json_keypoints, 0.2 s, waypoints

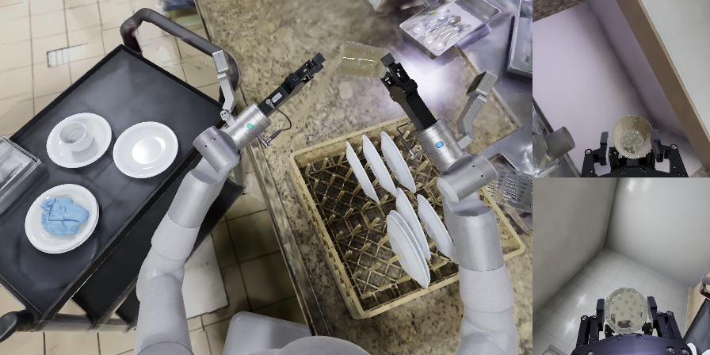R 617 -40 522, 60 72 35, 50 0 -86, 50. L 604 90 509, 68 -63 39, -50 0 87, 50. Camera 121 80 1026, 41 9 -91, 22 -98 0
{"right": {"points": [544.6, -126.7, 480.4, 599.1, -40.2, 552.3, 634.4, -40.4, 491.6]}, "left": {"points": [523.3, 164.9, 461.7, 587.0, 90.0, 538.8, 621.7, 89.7, 478.4]}}

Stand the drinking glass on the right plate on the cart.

{"right": {"points": [544.7, -127.6, 480.2, 609.4, -40.8, 534.0, 624.0, -41.0, 508.7]}, "left": {"points": [528.1, 146.2, 471.3, 586.4, 71.2, 557.5, 631.8, 71.2, 479.2]}}
